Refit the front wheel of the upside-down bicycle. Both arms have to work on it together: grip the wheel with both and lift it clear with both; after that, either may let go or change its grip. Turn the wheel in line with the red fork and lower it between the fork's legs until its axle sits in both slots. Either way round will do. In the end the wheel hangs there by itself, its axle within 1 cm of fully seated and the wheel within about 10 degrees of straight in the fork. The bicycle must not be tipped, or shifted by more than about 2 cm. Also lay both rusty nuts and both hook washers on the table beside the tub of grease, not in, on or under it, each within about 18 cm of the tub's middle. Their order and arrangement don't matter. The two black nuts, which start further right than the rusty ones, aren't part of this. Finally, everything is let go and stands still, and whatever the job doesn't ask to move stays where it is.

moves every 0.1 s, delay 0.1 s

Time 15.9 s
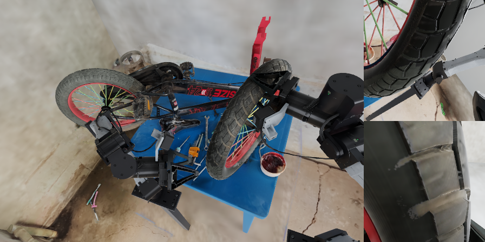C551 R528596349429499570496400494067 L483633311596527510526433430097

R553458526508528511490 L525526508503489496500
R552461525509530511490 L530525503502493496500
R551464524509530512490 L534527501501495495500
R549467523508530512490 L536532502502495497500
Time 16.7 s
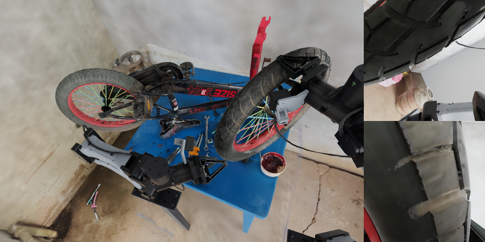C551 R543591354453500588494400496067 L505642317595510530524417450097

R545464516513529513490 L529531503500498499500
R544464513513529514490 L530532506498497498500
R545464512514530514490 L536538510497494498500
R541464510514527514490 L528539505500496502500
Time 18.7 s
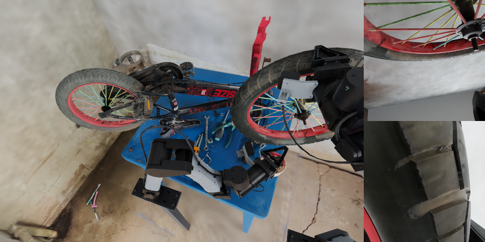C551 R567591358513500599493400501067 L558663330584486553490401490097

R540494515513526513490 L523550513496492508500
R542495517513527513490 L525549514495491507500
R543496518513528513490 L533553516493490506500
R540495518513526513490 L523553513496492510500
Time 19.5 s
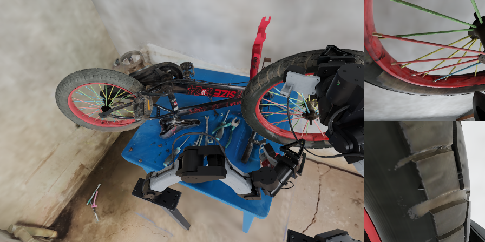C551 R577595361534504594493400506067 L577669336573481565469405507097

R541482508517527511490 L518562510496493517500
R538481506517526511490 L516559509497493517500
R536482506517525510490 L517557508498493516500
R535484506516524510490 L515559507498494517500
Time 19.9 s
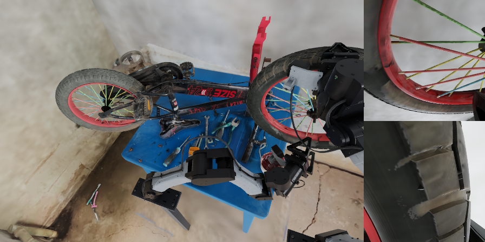C551 R581594362542503591494400506067 L584672338570482570463408513097

R534487505515523510490 L511560506499495519500
R532490505514522510490 L509558506500495520500
R531492505514521510490 L508555505500495520500
R530493505514520510490 L507554505501495519500
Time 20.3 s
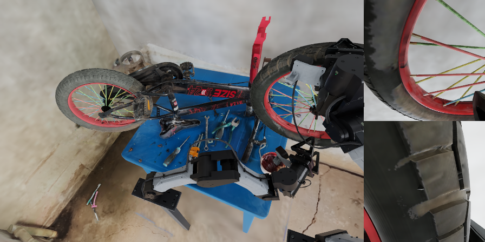C551 R583593363547501588494400505067 L587674340567483572461409516097

R530494506513520509490 L507555504501496520500
R529494506513520509490 L507557504501496520500
R527493505514519509490 L505556504501496521500
R526494504514518509490 L502553503502497521500
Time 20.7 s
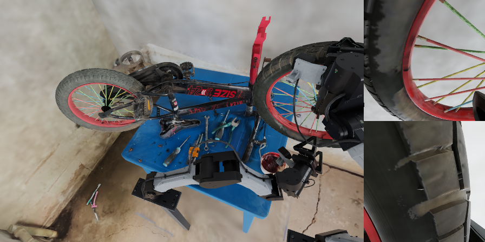C551 R585593363550502587494400505067 L590676340566484573459411518097

R525494504514518509490 L500552503503497521500
R525494504514517509490 L500551502503497521500
R524494504514517509490 L500550502503497521500
R522492503514516509490 L500550502503498521500
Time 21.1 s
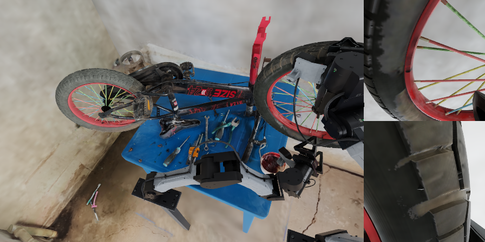C551 R587594365553503585495400506067 L590677340566485574460410518097

R518487498514514508490 L500546502503498520500
R514480493516511506490 L499535501503499516500
R512474489516509505490 L498522501503499512500
R510472489516507503490 L498512500502499508500
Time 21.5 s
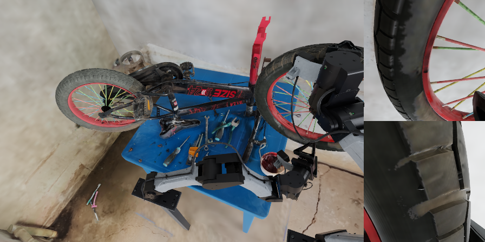C551 R589598366559505581499400507067 L590687341566493575472405515097

R508473491515506502490 L499505500501500504500
R505473493514503502490 L500502500
R503474495514501502490
R500475497513500502490 L500497500
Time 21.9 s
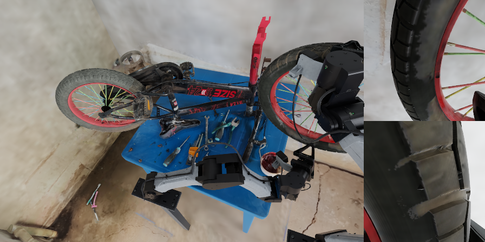C551 R592597365564504577500400505067 L589689341566495575477404514097

R499475497513499502490 L500497500
R498475498513499502490 L500497500
R498475498513499502490 L501496500
R498475498513499502490 L501496499
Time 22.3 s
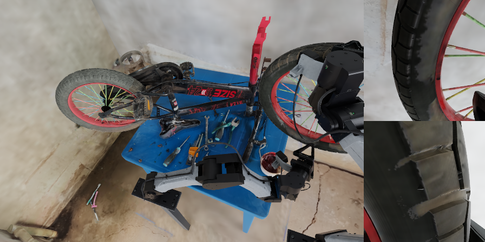C551 R592597365564504577500400505067 L589690341566495575477404514097

R498475498514499502490 L501496499
R499475498514499502490 L501496499
R499475498513499502490 L501496499
R499476498513499502490 L501496499
R499477499513499502490 L501496499
R499478500513499502490 L500497500
R499479501513499502490 L500497500
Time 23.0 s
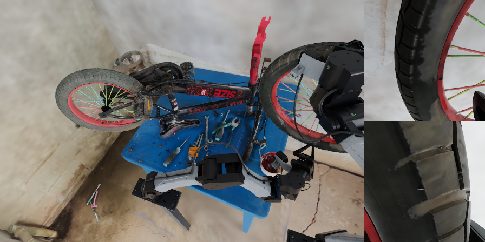C551 R592596364564503577500400504067 L589690341566495575477404514097

R499479501513499502490 L500497500
R500479500513499502490 L500498500
R500479500513500502490 L500498500
R500479500513500502490 L500498500
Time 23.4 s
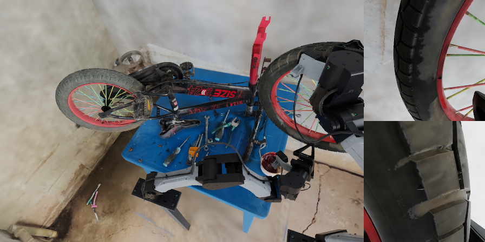C551 R591596364563503578500400505067 L589689341566494575476404514097

R500479500513500502490
R501479499513500502490
R500479500513500502490 L511495504498500498500
R500479500513500502490 L522492509496500497500
R500479500513500502490 L529492515496500497500
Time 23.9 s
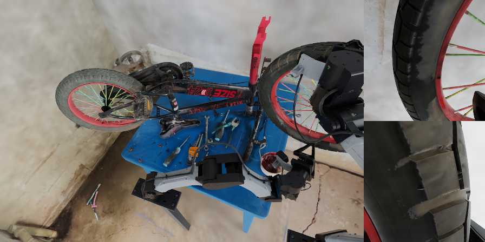C551 R591596364563503578500400505067 L592685341566493575472405516097

R500479500513500502490 L526505518
R500479500513500502490 L520521517498500506500
R500480500512501502490 L513529510499501509500
R501483499511501503490 L511526511500500508500
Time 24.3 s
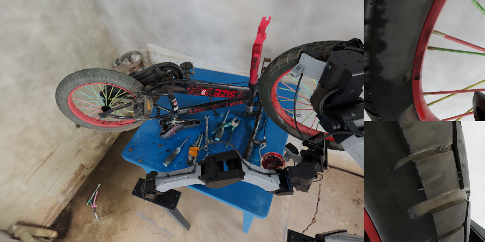C551 R591595364562502578499400503067 L599681346565492575467407518097

R501483499511501503490 L510520510500500506500
R502483499511501503490 L511515508500501505500
R501483500511501503490 L509515508500501505500
R501483500511500502490 L508516508500500505500
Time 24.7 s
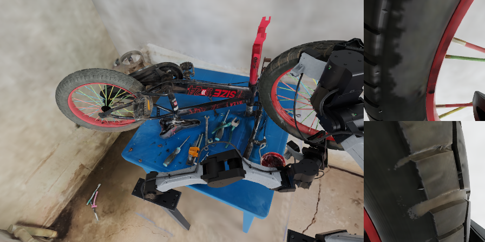C551 R591595364563502578500400503067 L601682349566493575469407518097

R500483500511500502490 L509516507500500504500
R500483500510500502490 L509516507500500504500
R499483500510500502490 L507516506500500505500
R500483500510500502490 L504516504500500505500
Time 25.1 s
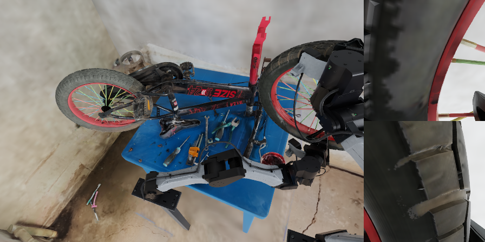C551 R592595364563502578500400502067 L603682351566493575469407518097

R500483500510500502490 L503516502500500505500
R500483500510500501490 L502516500500500504500
R500483500510500501490 L502516500500500504500
R500483500510500501490 L502516500500501504500
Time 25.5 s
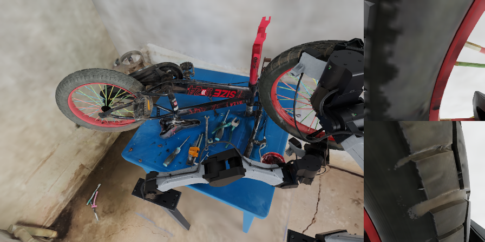C551 R592595364563502578500400502067 L604682352566493575469407518097

R500483500510500501490 L502516500500500504500
R500483500510500501490 L502514500500500504500
R500483500510500501490 L501510500
R500483500510500501490 L500504500
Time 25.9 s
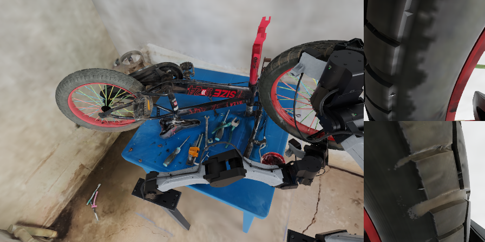C551 R592595364563502578500400502067 L604687352566496575473405518097

R500483500510500501490
R500483500510500502490 L500497500
R500483500510500502490 L500497500
R500483500510500502490 L500497500
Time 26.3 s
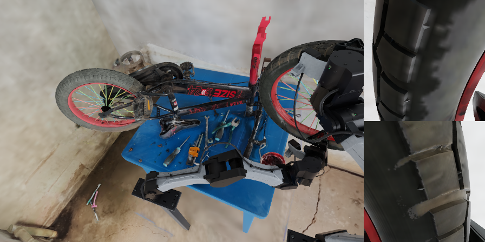C551 R592595364563502578500400503067 L604686352566496575473405518097

R500483500510500502490 L500497501
R500483500510500502490 L500498501
R500483500510500502490
R500483500510500502490
R500483500510500502490
R500483500510500502490
R500483500510500502490 L499500500500500500460
R500483500510500502490 L499500500500500500460
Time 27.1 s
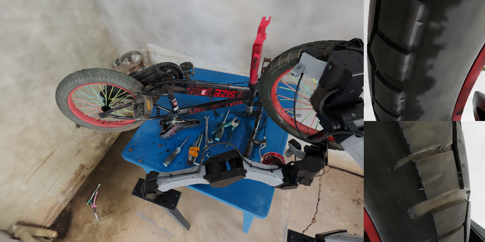C551 R592595364563502578500400503067 L604686352566496575473405518079

R500483500510500502490 L499500500500500500460
R500483500511500502490 L499501500500500500460
R500483500510500502490 L500501500500500500460
R500483500511500502490 L499501500500500500460
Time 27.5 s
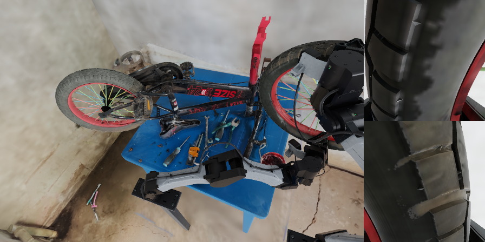C551 R592595364563502578500400503067 L604686352566495575472406518067

R504469487517498505490 L493491508506498504490
R508456475524495508490 L487481517512496507490
R511444464530492511490 L478469525518493511490
R514432455534490513490 L474456529522492513490
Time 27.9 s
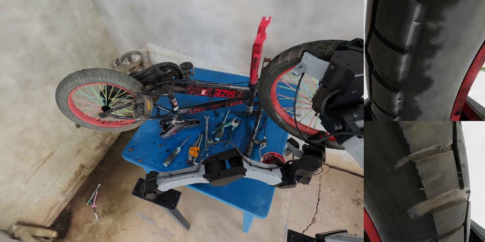C551 R593594362561501579505400497067 L601686355564494576477403512067

R509438461529493509490 L480460521518494509490
R508439463529492509490 L477455521518493509490
R508440466528490510490 L473452524518492510490
R511441469528489511490 L468449528518490512490
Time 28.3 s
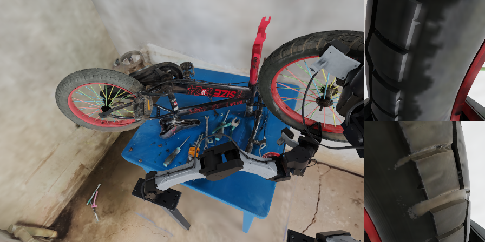C551 R597585353558494582516403481067 L595677362561488578487401495067

R509439469528489510490 L469443528519490511490
R505438469527490508490 L471439524518491509490
R504441470526490508490 L471437522518491508490
R504444471524490508490 L470436522518491508490
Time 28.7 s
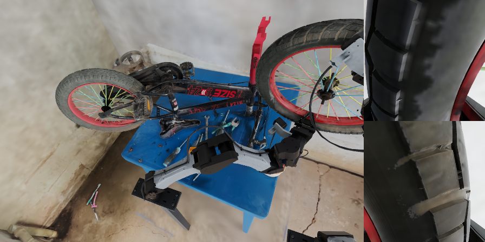C551 R601578349552489584528409470067 L588667369557484580499402482067

R504447473524490508490 L470435522518491509490
R501453477521492506490 L476444517515493506490
R501456479520492506490 L476443517515493506490
R501459480519492506490 L474441517516493506490
